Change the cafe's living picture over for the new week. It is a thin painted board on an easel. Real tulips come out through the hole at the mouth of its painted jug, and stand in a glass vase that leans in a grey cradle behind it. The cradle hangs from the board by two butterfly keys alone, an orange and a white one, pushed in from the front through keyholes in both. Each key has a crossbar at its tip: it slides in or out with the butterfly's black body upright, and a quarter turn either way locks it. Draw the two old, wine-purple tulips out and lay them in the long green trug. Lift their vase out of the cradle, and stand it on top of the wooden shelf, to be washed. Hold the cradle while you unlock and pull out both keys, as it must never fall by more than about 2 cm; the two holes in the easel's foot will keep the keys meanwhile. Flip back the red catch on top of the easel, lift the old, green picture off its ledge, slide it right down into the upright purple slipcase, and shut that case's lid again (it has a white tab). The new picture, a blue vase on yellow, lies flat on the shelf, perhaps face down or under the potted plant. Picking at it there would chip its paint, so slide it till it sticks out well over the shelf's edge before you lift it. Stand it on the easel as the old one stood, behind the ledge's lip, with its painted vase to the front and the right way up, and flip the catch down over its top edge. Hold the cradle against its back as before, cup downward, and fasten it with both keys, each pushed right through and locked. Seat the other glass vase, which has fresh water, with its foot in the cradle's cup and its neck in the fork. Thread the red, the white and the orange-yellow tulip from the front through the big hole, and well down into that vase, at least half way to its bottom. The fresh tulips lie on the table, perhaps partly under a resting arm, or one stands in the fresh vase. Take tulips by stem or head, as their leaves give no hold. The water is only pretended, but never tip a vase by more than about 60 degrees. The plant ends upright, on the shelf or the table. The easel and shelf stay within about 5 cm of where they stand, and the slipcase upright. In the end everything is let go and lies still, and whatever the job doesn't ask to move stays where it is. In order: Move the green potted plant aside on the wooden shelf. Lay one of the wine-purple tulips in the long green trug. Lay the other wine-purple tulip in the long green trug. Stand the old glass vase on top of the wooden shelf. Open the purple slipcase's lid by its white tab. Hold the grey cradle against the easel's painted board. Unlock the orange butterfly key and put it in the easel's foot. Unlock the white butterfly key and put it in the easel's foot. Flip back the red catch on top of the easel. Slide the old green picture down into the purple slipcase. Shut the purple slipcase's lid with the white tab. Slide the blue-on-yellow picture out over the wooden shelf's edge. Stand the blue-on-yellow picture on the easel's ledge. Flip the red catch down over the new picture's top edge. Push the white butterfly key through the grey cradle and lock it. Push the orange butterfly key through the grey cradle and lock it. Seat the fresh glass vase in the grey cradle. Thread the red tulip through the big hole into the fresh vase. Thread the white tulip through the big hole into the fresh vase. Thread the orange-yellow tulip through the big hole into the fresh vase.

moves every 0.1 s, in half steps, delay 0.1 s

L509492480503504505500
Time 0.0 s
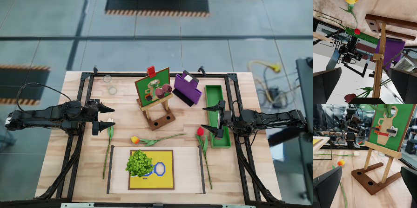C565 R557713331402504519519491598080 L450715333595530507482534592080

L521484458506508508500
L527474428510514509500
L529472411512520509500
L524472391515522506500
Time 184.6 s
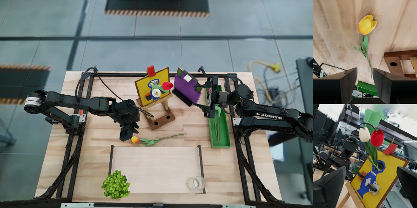C565 R542683345402479501510458590069 L478733319550583474496532595026

L495564478482516539500
L498550485487514528500
L502526492495508513500
L501508498
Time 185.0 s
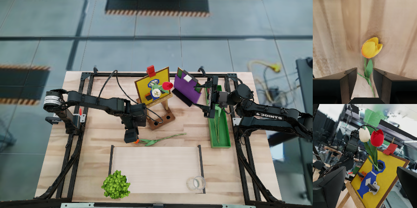C565 R542683345402479501510458590069 L477745315526588460497543590026

hold
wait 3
L512516493498500499500
L524530486494500498500
L526540480492500500500
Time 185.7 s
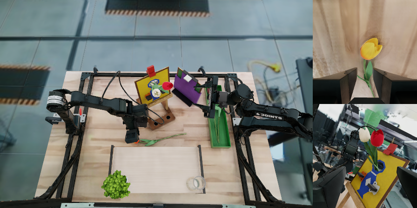C565 R542683345402479501510458590069 L478747315525587459497543590026

L524540479492500500500
L520536480492500500500
L515532483494500500500
L507522487496500501486
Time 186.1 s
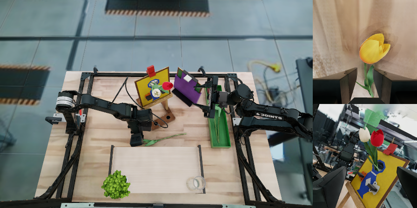C565 R542683345402479501510458590069 L483755311526585454497548588026

L504514493498500501486
L501506498500500500479
L500502500500500500487
hold
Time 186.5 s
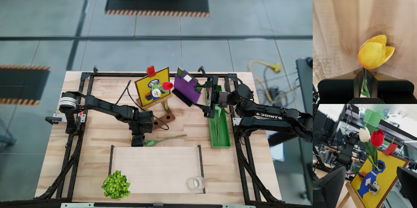C565 R542683345402479501510458590069 L484757310526584453497549587004

hold
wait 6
L491482510504500501497
L482462520508500500497
L475450525508500500497
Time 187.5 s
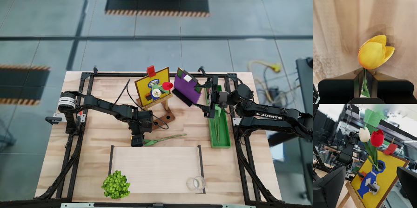C565 R542683345402479501510458590069 L483755311525585454496548588004

L467446524508500500497
L471446517504494499497
L476448512500488500497
L478432507492476500497
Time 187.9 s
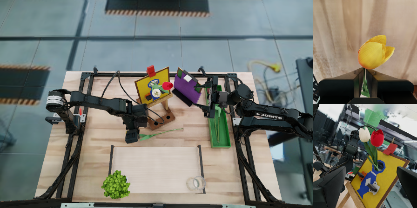C565 R542683345402479501510458590069 L477744315527587458495544589004

L479412503485466500497
L492382492486464492497
L502368486488464489497
L518360478492470482497
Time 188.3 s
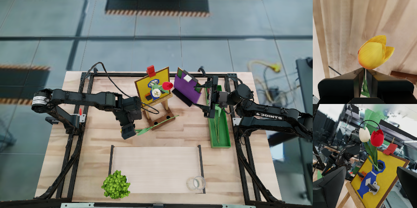C565 R542683345402479501510458590069 L475725315538583459477551583004

L528366472497474481497
L538370466500476475497
L543370463501476473497
L548372465497474472497
